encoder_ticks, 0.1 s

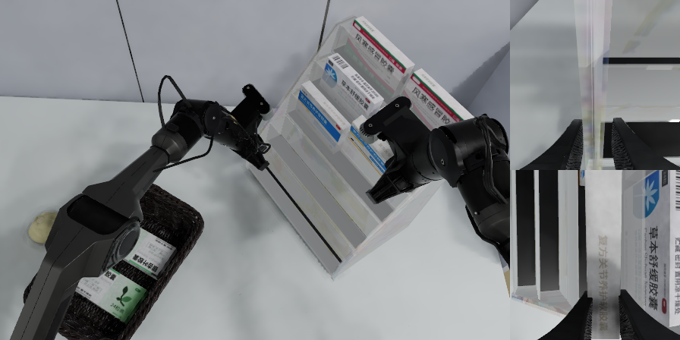R joints 14 83 -79 -9 67 -23, 346 -257 283, 41 -2 -91, 55 -79 27, 18. L joints -29 148 -131 -22 48 41, 519 -43 79, 30 -49 -82, -83 -55 3, 20. Camera -20 -7 897, 50 -3 -86, 1 -100 4
2203,2987,1144,1943,2813,1790,18,1719,3731,552,1799,2595,2509,20

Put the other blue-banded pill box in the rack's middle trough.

2202,2997,1135,1954,2803,1790,15,1718,3727,558,1800,2588,2511,11
